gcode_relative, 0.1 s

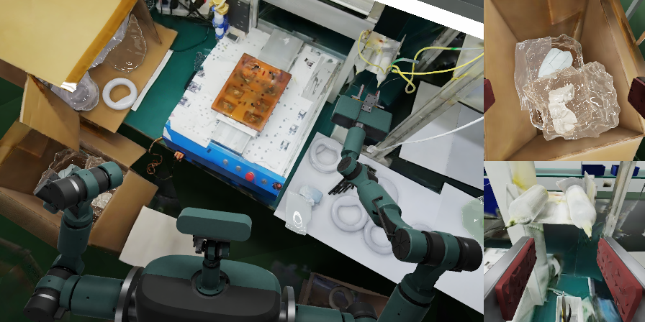R 650 -377 368, 92 -28 -27, -29 -96 0, 38. L 314 584 106, 34 55 -76, 85 -53 1, 86. Camera 132 -67 1275, 28 4 -96, 13 -99 0

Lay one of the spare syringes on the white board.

T1 G91 G1 X13.6 Y-10.9 Z0.5 A0.0 B-0.1 C-0.3 S38.2
T2 G91 G1 X0.0 Y0.0 Z0.0 A0.0 B0.0 C0.0 S85.2
